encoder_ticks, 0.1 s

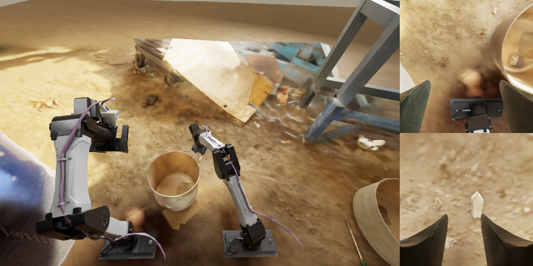R joints 25 152 128 -48 14 47, 509 -43 34, 37 -9 -93, -39 -92 -7, 41. L joints 11 86 111 -86 6 10, 278 305 388, 49 0 -87, -1 -100 0, 87. Camera -104 -23 923, 66 -2 -75, -1 -100 2
2329,3776,3505,1499,2203,2577,41,2173,3021,3308,1065,2112,2164,87

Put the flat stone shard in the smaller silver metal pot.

2324,3780,3505,1499,2215,2568,40,2173,3021,3308,1065,2112,2164,87
